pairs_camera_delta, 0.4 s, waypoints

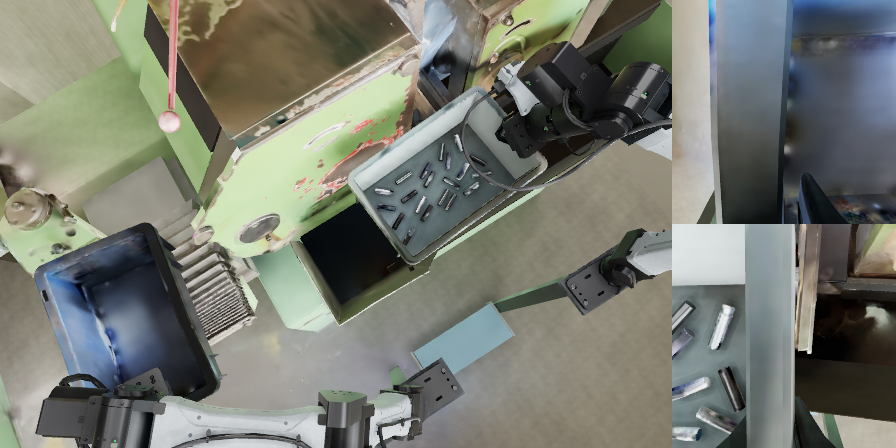R 287 -155 772, -26 -3 96, 81 -56 20, 12. L -280 289 714, -22 32 92, -45 -87 20, 15. Camera 1274, -10 -25 -96

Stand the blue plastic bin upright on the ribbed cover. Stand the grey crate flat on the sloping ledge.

R: position x=-59 y=+6 z=+2 rotation rx=+3.6 ry=-0.1 rz=+4.4 grip=-12 | L: position x=-15 y=-24 z=+22 rotation rx=-1.3 ry=-0.9 rz=-5.4 grip=-15
